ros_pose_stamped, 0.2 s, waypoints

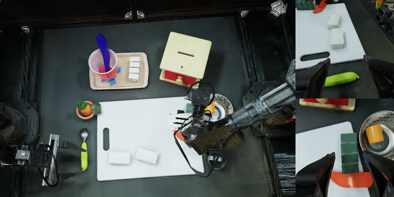R -14 -170 82, 55 -13 -82, -22 -98 1, 49. L -138 200 68, -12 -93 -36, -99 13 1, 60. Camera -206 -20 882, 31 -1 -95, -7 -100 -1
right_pose: {position: {x: -0.0136, y: -0.1700, z: 0.0817}, orientation: {x: 0.949, y: -0.102, z: 0.295, w: 0.039}}
right_gripper: {position: 0.0486}
left_pose: {position: {x: -0.1383, y: 0.2004, z: 0.0678}, orientation: {x: 0.546, y: -0.617, z: 0.371, w: 0.428}}
left_gripper: {position: 0.0604}

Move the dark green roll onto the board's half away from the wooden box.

right_pose: {position: {x: -0.0258, y: -0.1714, z: 0.0794}, orientation: {x: 0.952, y: -0.090, z: 0.289, w: 0.036}}
right_gripper: {position: 0.0492}
left_pose: {position: {x: -0.1382, y: 0.2002, z: 0.0680}, orientation: {x: 0.546, y: -0.618, z: 0.370, w: 0.428}}
left_gripper: {position: 0.0611}
